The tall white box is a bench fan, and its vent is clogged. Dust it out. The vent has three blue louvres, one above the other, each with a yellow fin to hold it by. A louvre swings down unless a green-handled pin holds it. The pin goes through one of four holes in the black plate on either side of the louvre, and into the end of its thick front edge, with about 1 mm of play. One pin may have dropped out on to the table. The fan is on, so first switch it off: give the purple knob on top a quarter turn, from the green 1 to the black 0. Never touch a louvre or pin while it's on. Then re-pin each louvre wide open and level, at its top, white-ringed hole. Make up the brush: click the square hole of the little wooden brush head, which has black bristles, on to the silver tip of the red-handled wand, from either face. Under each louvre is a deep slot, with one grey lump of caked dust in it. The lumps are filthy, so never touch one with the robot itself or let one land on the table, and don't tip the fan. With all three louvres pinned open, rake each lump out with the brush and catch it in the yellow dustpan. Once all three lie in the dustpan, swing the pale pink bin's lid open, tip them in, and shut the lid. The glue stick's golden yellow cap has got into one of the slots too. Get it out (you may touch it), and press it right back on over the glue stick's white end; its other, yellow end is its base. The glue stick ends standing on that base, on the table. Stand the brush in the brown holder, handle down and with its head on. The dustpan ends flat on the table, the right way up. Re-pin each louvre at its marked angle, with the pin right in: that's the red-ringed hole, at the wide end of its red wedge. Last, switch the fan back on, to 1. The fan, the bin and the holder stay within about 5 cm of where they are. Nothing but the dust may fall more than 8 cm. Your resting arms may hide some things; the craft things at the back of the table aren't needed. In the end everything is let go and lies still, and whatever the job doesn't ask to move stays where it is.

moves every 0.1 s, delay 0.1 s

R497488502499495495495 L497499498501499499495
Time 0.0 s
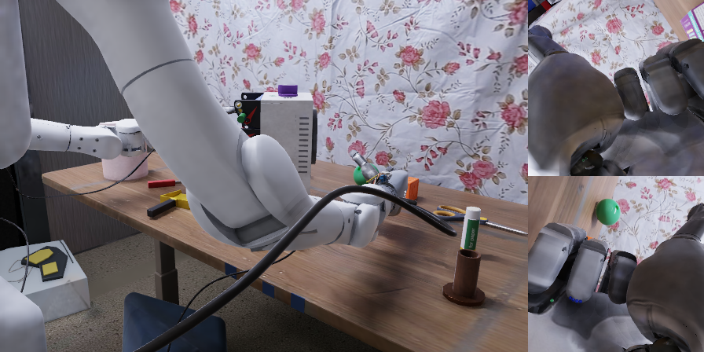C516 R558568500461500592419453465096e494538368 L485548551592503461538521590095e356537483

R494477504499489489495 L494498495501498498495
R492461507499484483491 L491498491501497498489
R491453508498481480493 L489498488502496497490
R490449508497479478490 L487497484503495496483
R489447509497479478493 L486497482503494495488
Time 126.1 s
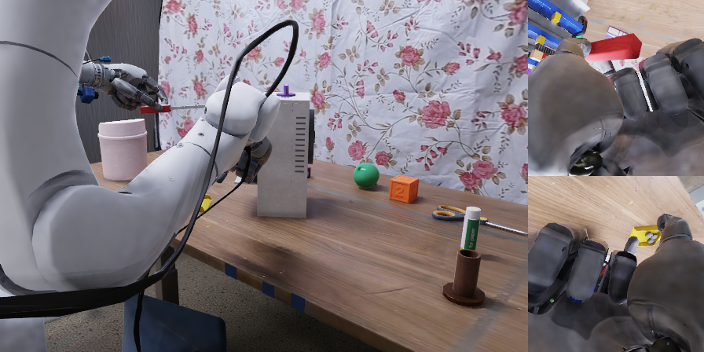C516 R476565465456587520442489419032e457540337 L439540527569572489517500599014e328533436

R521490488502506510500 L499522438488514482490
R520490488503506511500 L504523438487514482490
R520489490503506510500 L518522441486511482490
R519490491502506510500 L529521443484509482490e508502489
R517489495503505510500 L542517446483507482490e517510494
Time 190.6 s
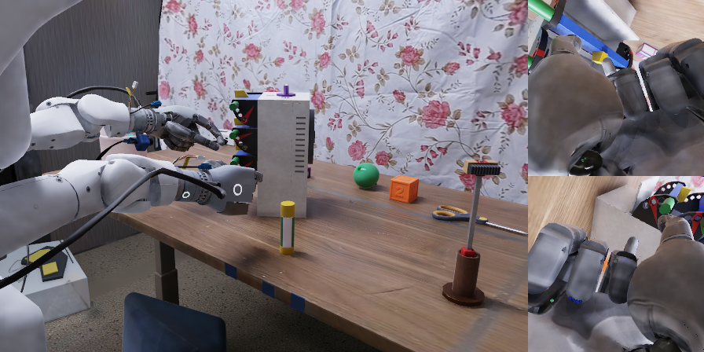C516 R485566477488526596411455502033e426535339 L473559513576564488515501599034e352543425

Re516504496 L503497499e501500500
R496496518502506501500 L507496521501496500500
R496496518502506501500e500509520 L507496521501496500500e514506510
R492496520503504502500 L508493519501497499500
R498499509e506505509 L505496509e508503505
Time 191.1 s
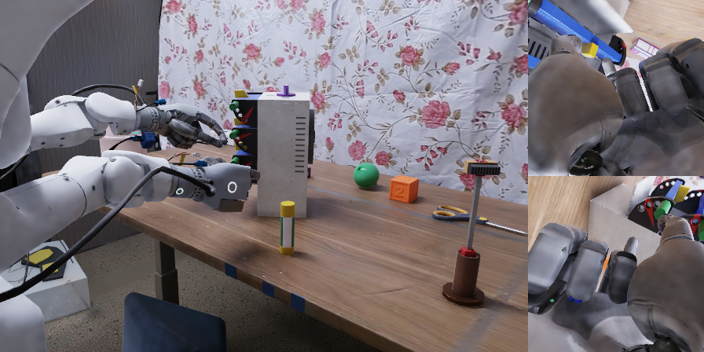C516 R484565482494525597412454506033e429539343 L474559519576565491511500599034e356544428

R498498505e510505503 L504496504e505502503
R498498508501502500500 L504497509500498500500
R498497508 L504497509
R498498506 L504495504
L503497500
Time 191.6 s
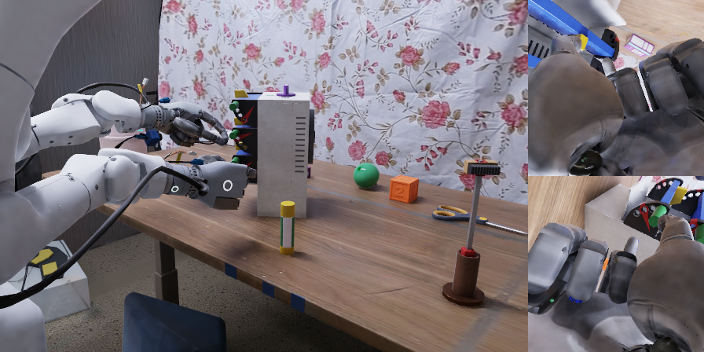C516 R483565485496523597412453508033e431541346 L475558523575565494508500600034e359545429

L503498500
L503497500
L502497500
L502497500
L502497500
L502497500
L502497500
L502497499
L501498499
hold
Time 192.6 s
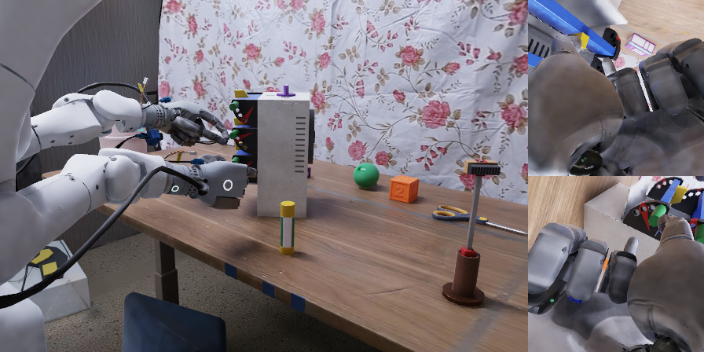C516 R484565485497523597412453508033e431541347 L476558523576565493508500600034e359546430

hold
Re506502499 Le500500501
R500500512 L512503498
R500500512e507505511 L512504498e507502503
R500498519500501500500 L519506496
R500500513e504505513 L512504499e509502503
R500498516 L516505498
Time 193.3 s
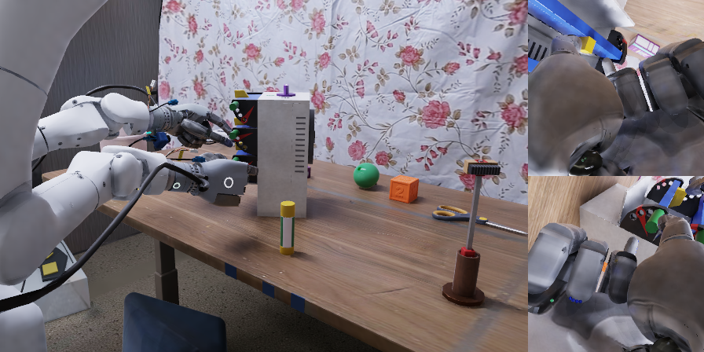C516 R484565490498523597412453509033e433543352 L481559522576565493509500600034e362546430

R500500510e506504508 L509503500e507501503
R501500514 L513505498
R500501509 L508503500
R500500505 L505502500
R500501500500500501468 L500501501500500500468
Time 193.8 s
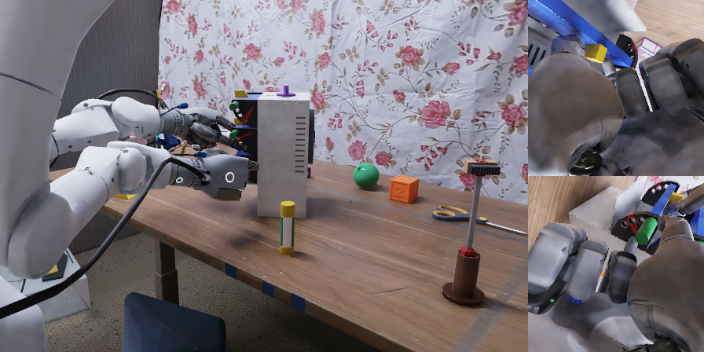C516 R484564495498523597412453509033e435544357 L486561521576565493509500600034e365547431

R500501500500500501468 L500501501500500501468
R499501500500499500490 L500501500500500501495
R499501500500499500490
R500501500500500500490
R500500501
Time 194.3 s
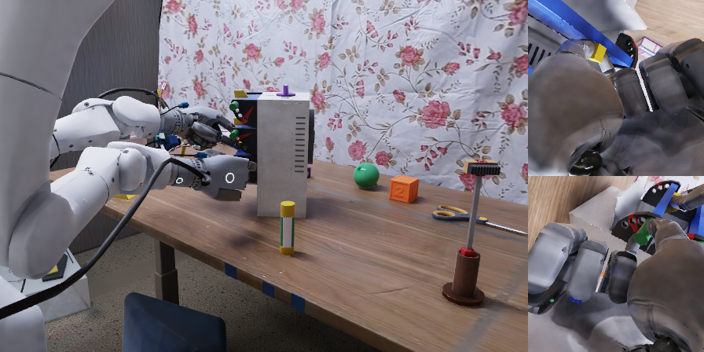C516 R484565495498523597412453509012e435544356 L486561521576565493509500600008e366547432

R499500500
R499501500
hold
R498501489
R497501479 L500500500500501502496
R497501475
R497501478e485490479
R499504487e484492488 L499504500500500493496
R503510492 L499507500499500485496
